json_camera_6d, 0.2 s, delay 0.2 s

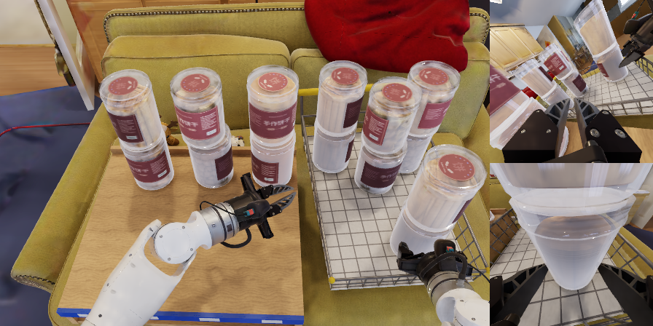R 412 200 931, 12 -31 94, 99 5 -10, 82. L 100 68 912, 85 -29 44, 34 94 -4, 7. Camera 966, -4 -65 -76
{"right": {"position": [0.412, 0.200, 0.931], "rotation": [0.018, -0.949, -0.315, 0.993, 0.053, -0.104], "gripper": 0.082}, "left": {"position": [0.100, 0.068, 0.912], "rotation": [0.399, -0.182, -0.899, 0.343, 0.939, -0.038], "gripper": 0.007}}

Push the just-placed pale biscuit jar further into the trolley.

{"right": {"position": [0.422, 0.166, 0.960], "rotation": [0.016, -0.948, -0.319, 0.994, 0.050, -0.096], "gripper": 0.080}, "left": {"position": [0.026, 0.073, 0.936], "rotation": [0.557, -0.081, -0.826, 0.314, 0.942, 0.120], "gripper": 0.000}}
